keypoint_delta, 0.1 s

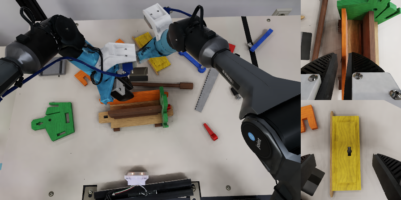R 17 568 380, -25 86 43, 86 0 50, 90. L -60 546 224, 50 86 -14, 10 -22 -97, 17. Camera 619, 0 94 34, 100 0 0

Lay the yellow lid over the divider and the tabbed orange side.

R498506503507501503494501496 L500500500499501505500499496
